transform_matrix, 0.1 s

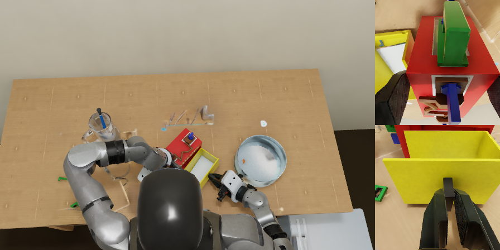R 189 -117 53, 58 70 -42, 77 -64 1, 9. L 237 22 94, 23 -24 -94, 70 71 -1, 72. Camera -42 -15 1046, 39 -3 -92, -4 -100 1
right matrix: 0.261 0.771 0.581 0.189 0.323 -0.637 0.700 -0.117 0.910 0.005 -0.415 0.053; gripper: 0.009
left matrix: -0.672 0.704 0.229 0.237 0.663 0.710 -0.236 0.022 -0.329 -0.007 -0.944 0.094; gripper: 0.072

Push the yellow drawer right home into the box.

right matrix: 0.267 0.767 0.584 0.194 0.320 -0.642 0.697 -0.111 0.909 0.001 -0.416 0.052; gripper: 0.000
left matrix: -0.673 0.703 0.229 0.237 0.663 0.711 -0.235 0.022 -0.328 -0.006 -0.945 0.094; gripper: 0.031
